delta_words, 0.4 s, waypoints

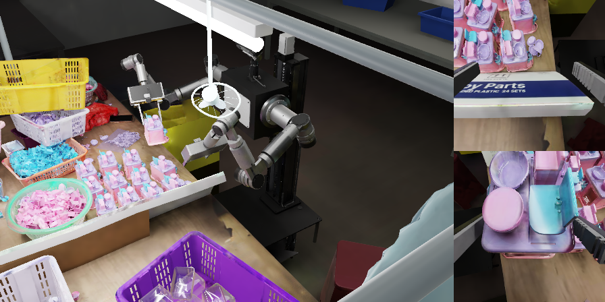R -353 1041 1773, 23 75 -62, -94 1 -34, 77. L -123 1002 1401, -32 79 53, 85 -1 52, 92. Base. Camera 1278, 0 56 83, 100 0 0

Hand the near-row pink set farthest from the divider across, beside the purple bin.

R right 11 up 66 near 15 ccw 6 close 41 L left 1 up 6 near 1 tipaway 0
